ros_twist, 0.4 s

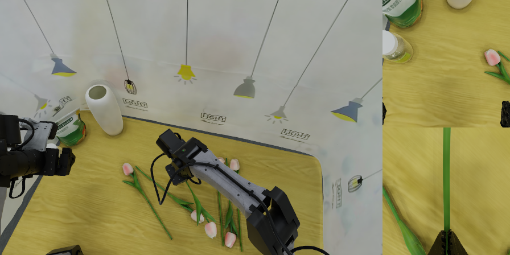R 300 17 90, 13 8 -99, 55 -84 0, 4. L 257 359 270, 46 0 -89, 1 -100 1, 94. Camera 25 -14 895, 50 1 -87, 7 -100 2

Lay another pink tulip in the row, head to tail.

right_twist: {linear: {x: -0.001, y: -0.142, z: -0.004}, angular: {x: -0.02, y: 0.02, z: -0.33}}
right_gripper: {position: 0.000}
left_twist: {linear: {x: 0.000, y: 0.000, z: 0.000}, angular: {x: 0.00, y: 0.00, z: 0.00}}
left_gripper: {position: 0.094}
